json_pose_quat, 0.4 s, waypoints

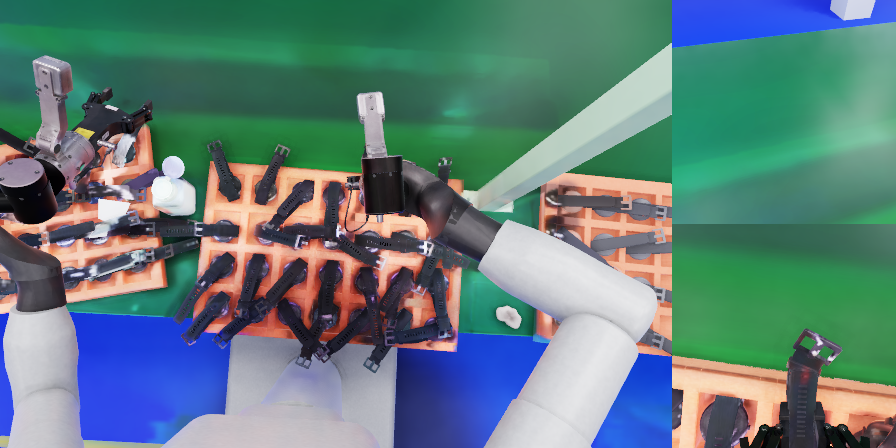R 459 -122 56, 25 2 -97, 11 -99 0, 19. L 566 314 148, 77 -24 -59, -28 -96 3, 71. Camera 244 -70 1010, 13 1 -99, 3 -100 0
{"right": {"position": [0.459, -0.122, 0.056], "rotation": [0.005, -0.991, -0.055, -0.126], "gripper": 0.019}, "left": {"position": [0.566, 0.314, 0.148], "rotation": [0.076, 0.883, -0.121, 0.448], "gripper": 0.071}}

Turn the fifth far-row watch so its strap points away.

{"right": {"position": [0.457, -0.121, 0.049], "rotation": [0.007, -0.991, -0.054, -0.123], "gripper": 0.000}}
